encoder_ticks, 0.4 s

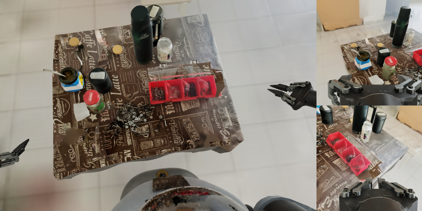R joints -134 29 105 118 40 -24 -50, 368 -403 268, 59 38 -71, 70 -69 21, 13. L joints 131 -51 -111 -123 -52 36 52, 298 443 305, 74 -33 -59, -40 -92 1, 103. Camera 118 20 962, 32 -4 -95, -12 -99 0
522,2380,3243,3395,2509,1775,1479,13,3540,1471,781,653,1452,2453,2643,103

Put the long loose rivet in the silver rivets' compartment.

488,2118,3195,3355,2369,1862,1455,12,3540,1471,781,653,1452,2453,2643,103
